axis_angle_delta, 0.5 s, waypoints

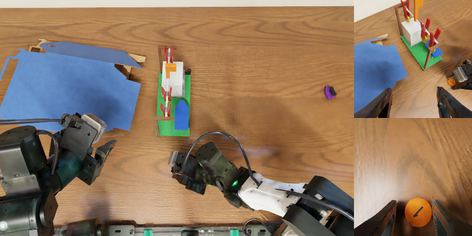R 185 32 14, 19 68 -70, 96 -28 -2, 40. L 214 195 277, 66 -42 -62, -55 -83 -2, 50. Camera 53 36 883, 32 0 -95, 0 -100 0

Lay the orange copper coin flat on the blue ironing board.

right position: 0.1 -0.2 -0.2; rotation: -0.63 -0.44 -0.64 1.1; gripper: 1.9
left position: -0.5 -0.3 -0.7; rotation: -0.61 0.29 -0.74 1.5; gripper: 5.0
